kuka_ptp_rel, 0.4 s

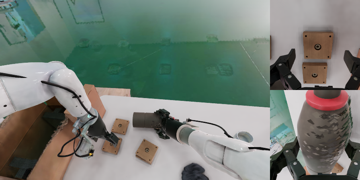R joints 87 -77 -110 59 32 11 77, 569 86 51, 52 52 -68, -75 -10 -65, 82. L joints -110 53 105 -68 86 71 63, 396 290 82, -1 0 -100, 4 100 0, 94. Camera 215 31 712, 61 24 -75, 24 -96 -12

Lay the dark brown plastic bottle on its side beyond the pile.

R: PTP_REL {A1 -1.01, A2 -0.77, A3 -0.26, A4 -2.37, A5 -0.07, A6 -1.49, A7 -0.25}
R: GRIP(42.0)
L: GRIP(94.6)
